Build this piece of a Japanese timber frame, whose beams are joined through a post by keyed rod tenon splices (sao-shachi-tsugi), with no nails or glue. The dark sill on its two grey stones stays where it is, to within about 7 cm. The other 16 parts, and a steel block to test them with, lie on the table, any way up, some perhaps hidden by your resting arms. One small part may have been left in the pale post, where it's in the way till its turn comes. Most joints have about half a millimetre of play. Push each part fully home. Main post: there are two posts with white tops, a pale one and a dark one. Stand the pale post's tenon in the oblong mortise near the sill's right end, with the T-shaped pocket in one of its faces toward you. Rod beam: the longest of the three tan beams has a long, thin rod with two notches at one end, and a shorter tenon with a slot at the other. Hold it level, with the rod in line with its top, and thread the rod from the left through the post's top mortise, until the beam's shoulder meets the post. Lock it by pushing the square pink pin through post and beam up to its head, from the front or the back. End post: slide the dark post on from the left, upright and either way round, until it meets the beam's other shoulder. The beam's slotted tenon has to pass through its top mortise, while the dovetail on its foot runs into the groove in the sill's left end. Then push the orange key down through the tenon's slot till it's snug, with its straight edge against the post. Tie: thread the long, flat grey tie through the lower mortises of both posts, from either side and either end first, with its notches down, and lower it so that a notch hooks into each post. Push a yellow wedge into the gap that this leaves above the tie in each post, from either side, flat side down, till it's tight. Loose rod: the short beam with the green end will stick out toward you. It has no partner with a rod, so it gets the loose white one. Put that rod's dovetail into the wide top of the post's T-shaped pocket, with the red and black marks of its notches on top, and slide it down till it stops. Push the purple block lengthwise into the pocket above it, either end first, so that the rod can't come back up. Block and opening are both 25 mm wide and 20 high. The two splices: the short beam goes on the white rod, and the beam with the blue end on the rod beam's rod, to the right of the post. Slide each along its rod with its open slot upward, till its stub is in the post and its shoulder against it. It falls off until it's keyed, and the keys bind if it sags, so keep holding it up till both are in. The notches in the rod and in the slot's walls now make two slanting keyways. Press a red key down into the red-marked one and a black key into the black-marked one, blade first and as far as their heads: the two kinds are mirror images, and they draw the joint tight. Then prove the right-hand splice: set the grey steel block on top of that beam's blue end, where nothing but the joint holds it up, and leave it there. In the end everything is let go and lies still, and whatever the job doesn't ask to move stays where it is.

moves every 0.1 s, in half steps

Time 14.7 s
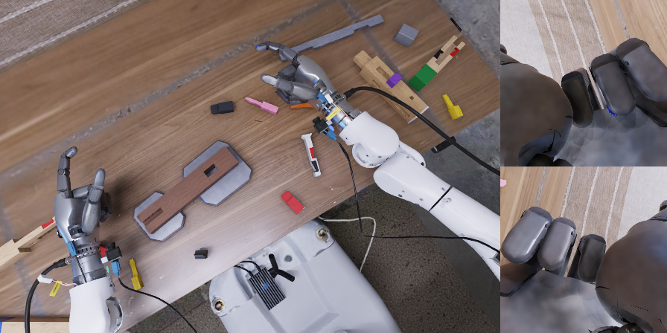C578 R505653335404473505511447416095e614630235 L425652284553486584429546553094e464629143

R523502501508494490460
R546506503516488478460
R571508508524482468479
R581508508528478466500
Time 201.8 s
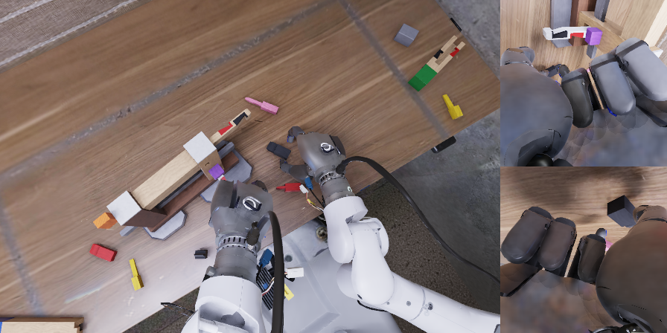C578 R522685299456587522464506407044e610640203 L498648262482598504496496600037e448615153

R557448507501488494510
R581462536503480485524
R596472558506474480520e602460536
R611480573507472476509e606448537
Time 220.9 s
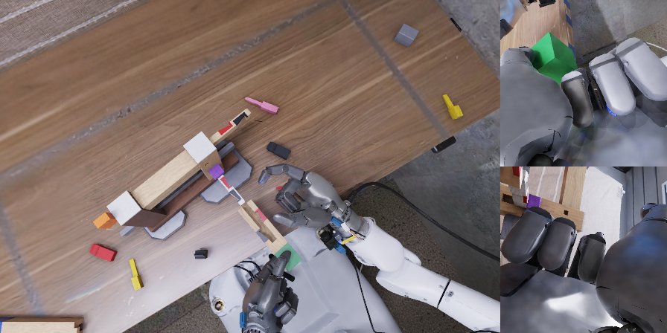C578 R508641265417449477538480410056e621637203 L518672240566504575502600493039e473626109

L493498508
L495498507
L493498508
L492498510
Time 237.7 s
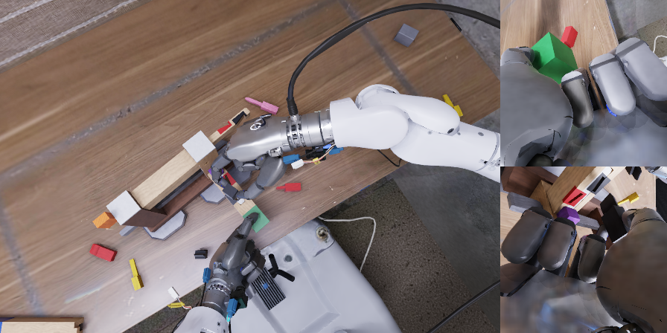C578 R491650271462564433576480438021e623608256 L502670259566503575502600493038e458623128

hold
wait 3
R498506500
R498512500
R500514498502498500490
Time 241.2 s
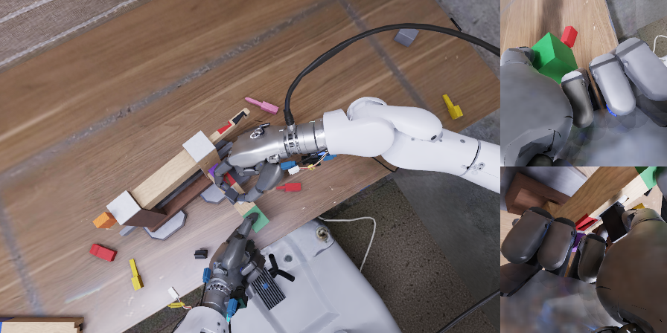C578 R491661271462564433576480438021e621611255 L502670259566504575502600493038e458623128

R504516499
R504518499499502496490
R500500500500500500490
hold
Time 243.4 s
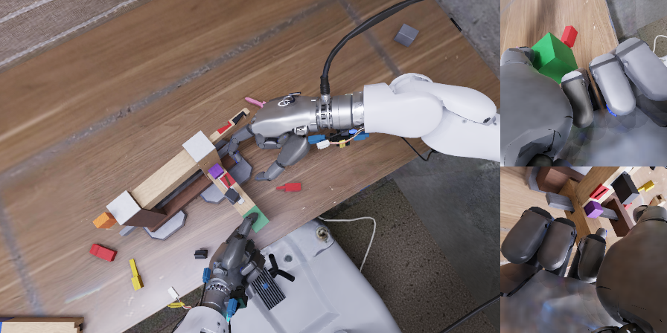C578 R499644282449562440567485427042e632603254 L502670259566504575502600493038e458623128

R502436500505536513500
R488466474502530510500
R480488463502522508500
R483498467499514506500
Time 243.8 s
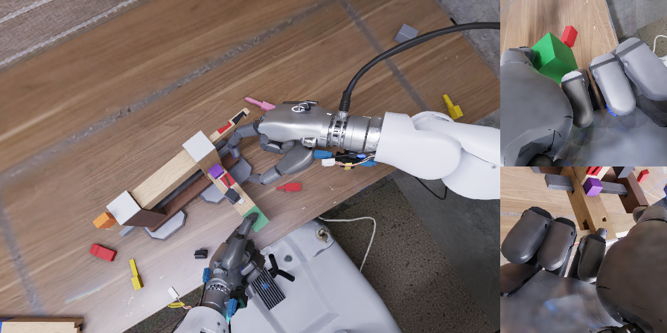C578 R497639279434559453552490415042e640601249 L502670259566504575502600493038e458623128

R487498476499508504500
R494498489e499516488
R497496495e498510492
hold
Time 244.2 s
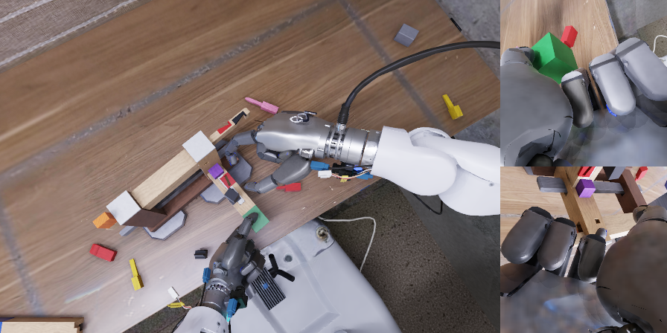C578 R496639277432558455550490414042e640604247 L502670259566504575502600493038e458623128

R500496502
hold
R500496502
hold
R500502498e499506496
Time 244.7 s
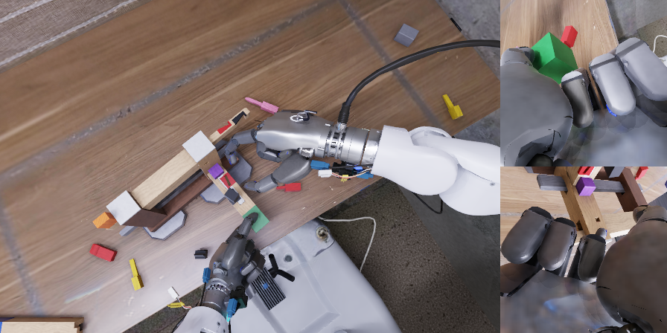C578 R496638277432558455550491414042e640604246 L502670259566504575502600493038e458623128

R496510489502502502500e499520484
R494520479505504503500e497538468
R496530470505506503500e498556449
R503536473505510503500e497566429
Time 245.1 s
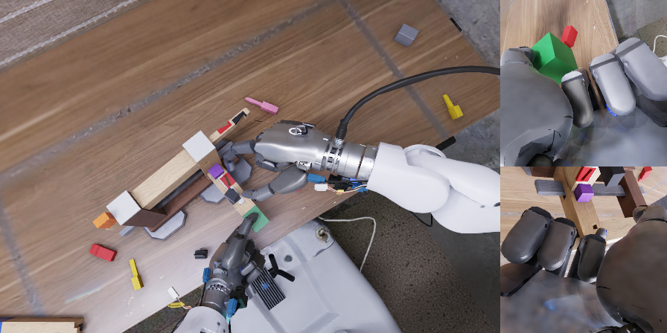C578 R495643274430559460547496412042e639612239 L502670259566504575502600493038e458623128

R516544478504516501500e501568408
R533550491504522499500e505564389
R554558503504528497500e508554374
R579566514504534491500e513540365
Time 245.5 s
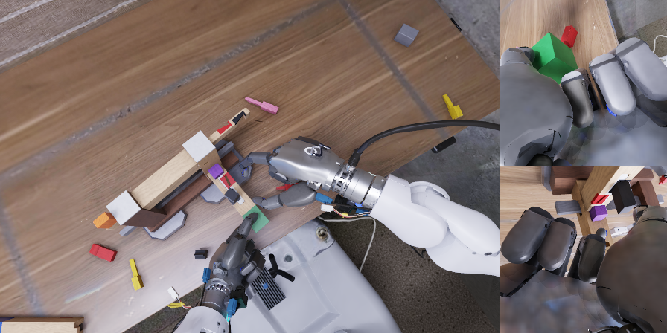C578 R502653273426562475532500405042e640624217 L502670259566504575502600493038e458623128

R602574519503538485500e514524360
R616574519500538482500e513510365
R624574517500536480500e511496377
R619564512500532480500e511488396
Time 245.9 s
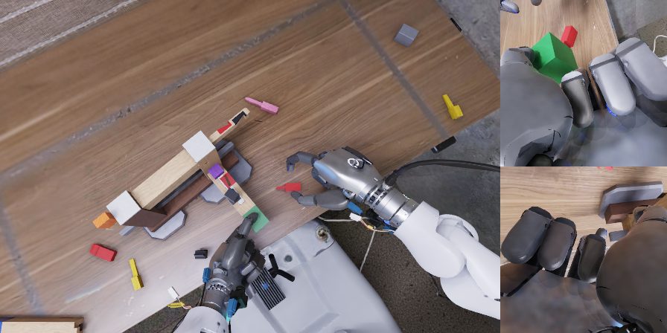C578 R525667278431572496507500400042e642626193 L502670259566504575502600493038e458623128

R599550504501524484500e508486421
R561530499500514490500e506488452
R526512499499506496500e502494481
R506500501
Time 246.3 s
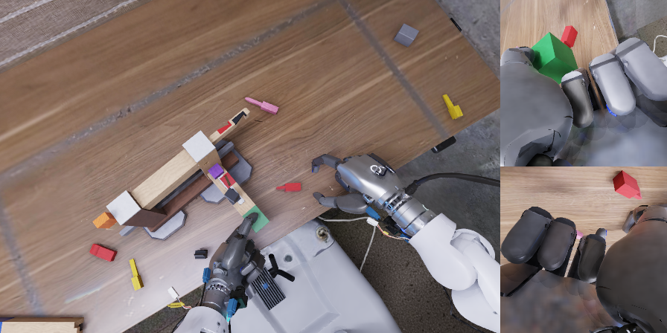C578 R535672278435576502498500400042e643625184 L502670259566504575502600493038e458623128

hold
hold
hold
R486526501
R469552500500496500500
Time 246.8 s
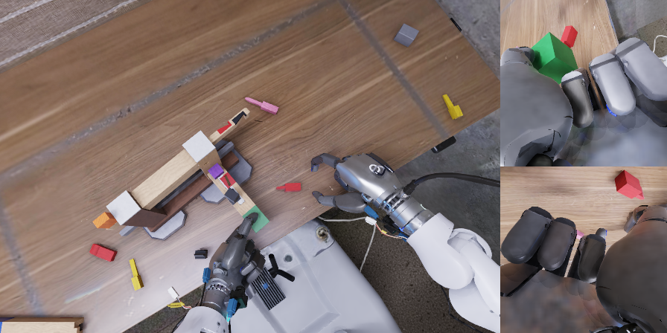C578 R534674278435576502498501400042e641626184 L502670259566504575502600493038e458623128

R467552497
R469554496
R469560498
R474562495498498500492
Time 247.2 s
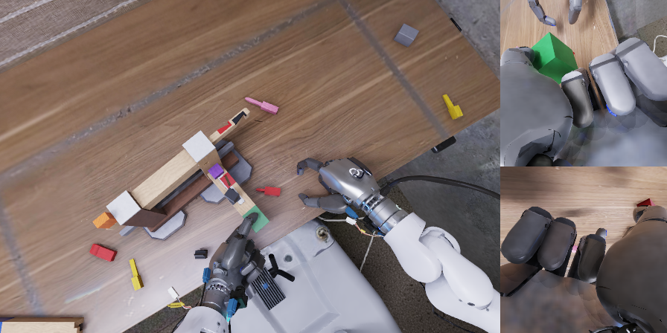C578 R528685279435576501499500400041e637629187 L502670259566504575502600493038e458623128

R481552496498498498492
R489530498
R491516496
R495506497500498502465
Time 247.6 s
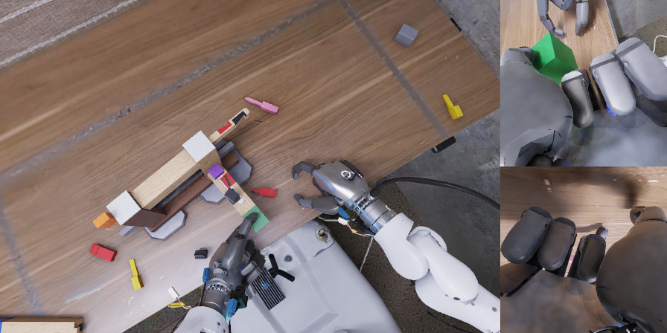C578 R527691278435576500499500400022e635631188 L502670259566504575502600493038e458623128

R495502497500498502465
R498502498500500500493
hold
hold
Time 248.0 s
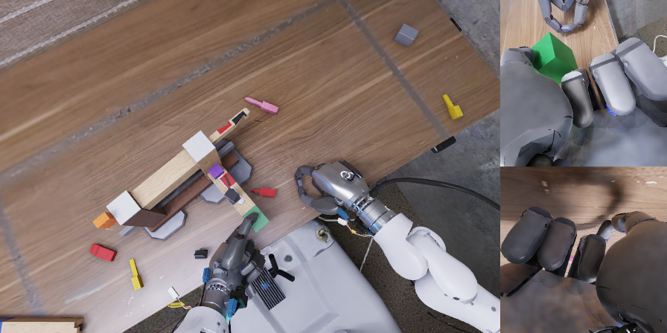C578 R527691278435576500500500400000e635631188 L502670259566504575502600493038e458623128

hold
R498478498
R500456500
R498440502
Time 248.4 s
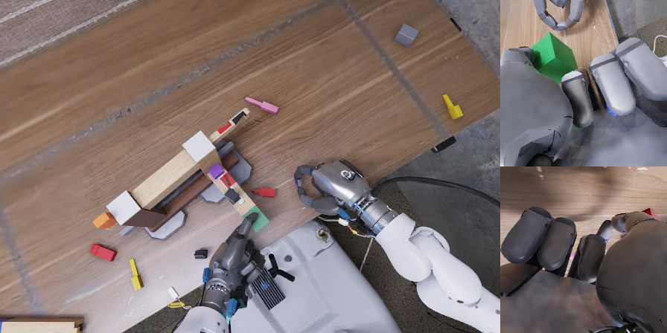C578 R526686278435576499500499400000e635630188 L502670259566504575502600493038e458623128

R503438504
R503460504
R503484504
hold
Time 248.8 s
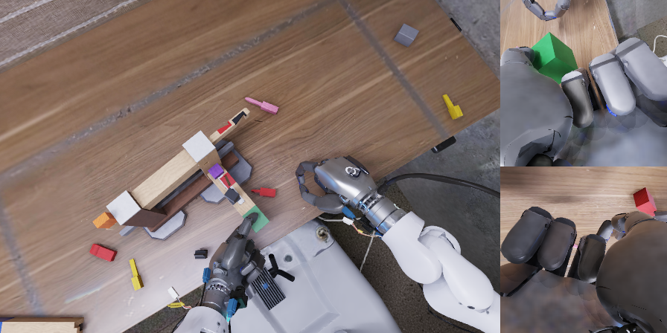C578 R526679278435576500500500400000e636630187 L502670259566504575502600493038e458623128

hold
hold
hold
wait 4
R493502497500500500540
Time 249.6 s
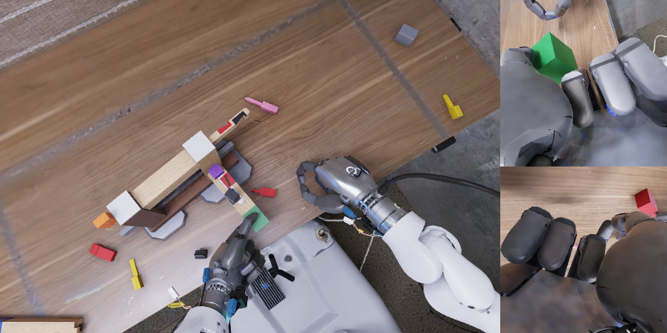C578 R526680278435576500500500400007e636630187 L502670259566504575502600493038e458623128

R487506497500500502540
R476510491501500504530
R471514488501502506511
R464516485499502506505
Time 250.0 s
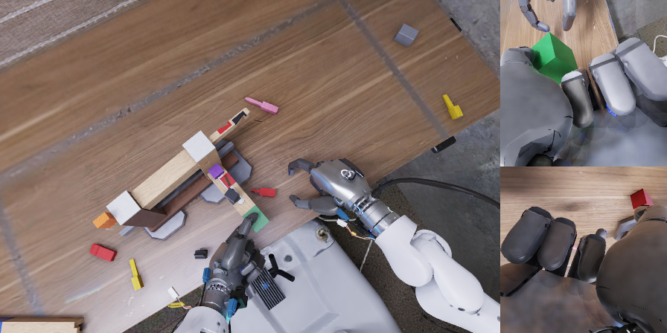C578 R523681277433575502498501400044e633631187 L502670259566504575502600493038e458623128

R460518484499500506500
R450526486499500506500
R442538488499502506500
R449540488499500504489
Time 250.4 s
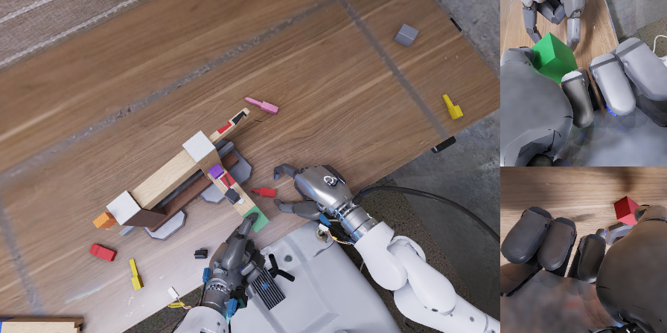C578 R514687276431572503497500400043e627634187 L502670259566504575502600493038e458623128

R457536491500498502489
R475520497500498500495
R483510497
R491502498500500500465
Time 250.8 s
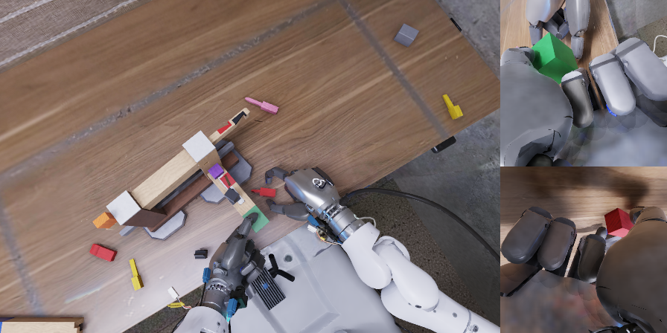C578 R510691275431572502497500400025e623636188 L502670259566504575502600493038e458623128

R493502495500500500465
R495500495500500502488
R495500497500500502488
R495500497498500500488
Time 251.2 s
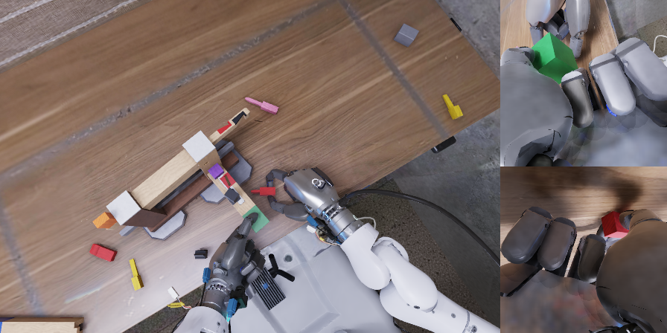C578 R510691275430572503497501400015e623636188 L502670259566504575502600493038e458623128

R495478497
R497456496
R496438499
R498438498
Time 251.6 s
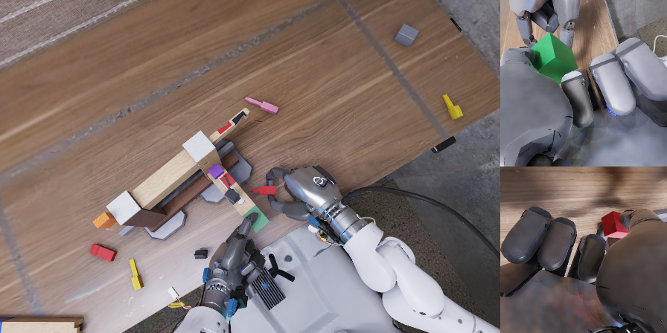C578 R510683275431572502497500400015e623636187 L502670259566504575502600493038e458623128

R498460498
R498484500
hold
hold
R506490507509490496490
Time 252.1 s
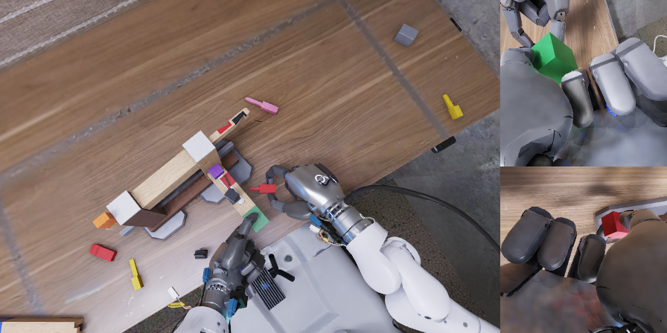C578 R510679275431572502498501400015e625635188 L502670259566504575502600493038e458623128

R513478514518480490490
R517464525529474484490
R514456530535470482490
R510454529539464480490
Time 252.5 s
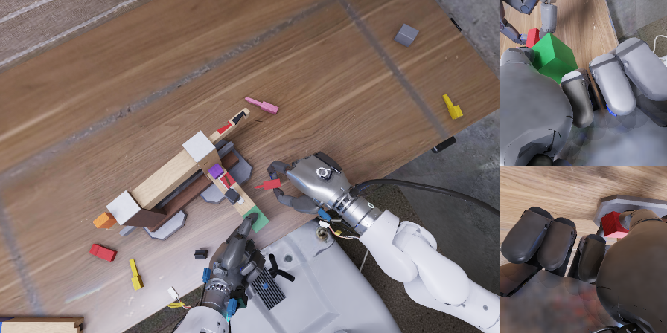C578 R512674278439579504519519404015e634631198 L502670259566504575502600493038e458623128

R510454529540460477490
R506452527542458477490
R501452526542460477490
R494454522542460477490
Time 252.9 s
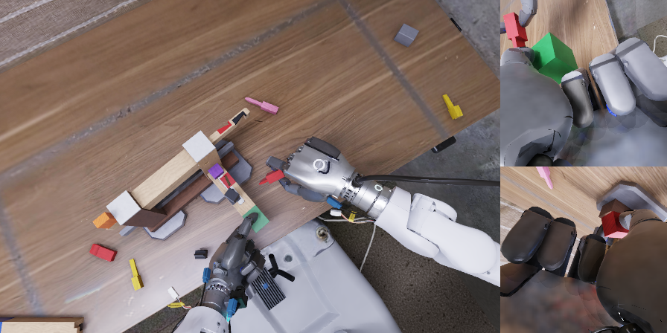C578 R513666282451587511550538422015e642624214 L502670259566504575502600493038e458623128

R492456518542460477490
R487458515542460477490
R482458514542458477490
R475460507542458477490
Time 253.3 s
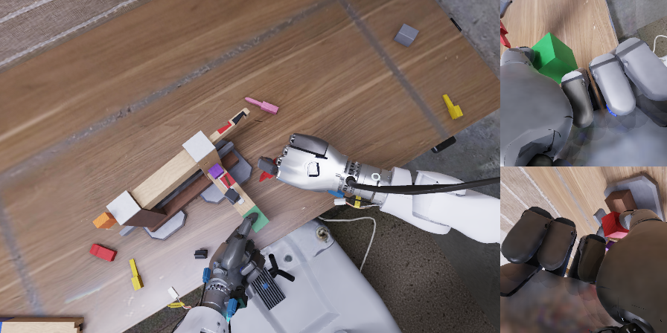C578 R511659285461589525576546454015e644615229 L502670259566504575502600493038e458623128

R472464504540458477490
R467468499540458477490
R465468497540458477490
R458470493540458477490
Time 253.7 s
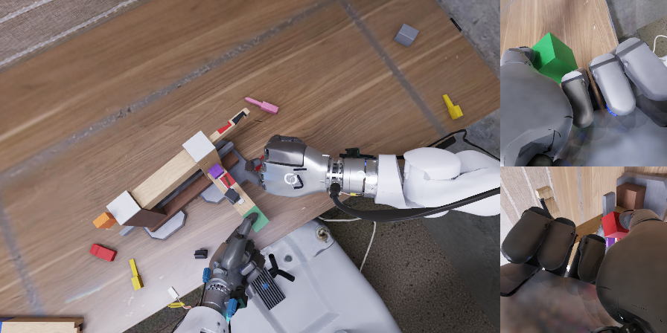C578 R505654285467586540592539491015e639610242 L502670259566504575502600493038e458623128

R453470489540458477490
R448472486540458477490
R445472483541458479490
R445476479537460480490
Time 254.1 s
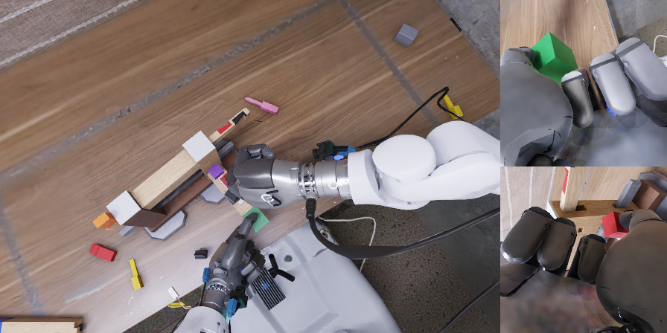C578 R496650283468577554594520527015e628609253 L502670259566504575502600493038e458623128

R444482475533464481490
R455496481524472487490
R466508485516480490490
R481514490511488492490
